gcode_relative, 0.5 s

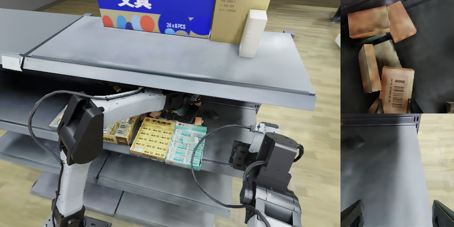R 277 -255 95, 86 -3 -52, -4 -100 0, 70. L 456 -43 13, 58 -16 -80, -35 -93 -8, 24. Camera -76 -99 557, 68 16 -72, 23 -97 0

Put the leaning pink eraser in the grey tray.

T1 G91 G1 X0.0 Y0.0 Z0.0 A0.0 B0.0 C0.0 S70.1
T2 G91 G1 X-12.2 Y31.5 Z50.4 A-9.5 B-14.4 C-0.2 S11.6
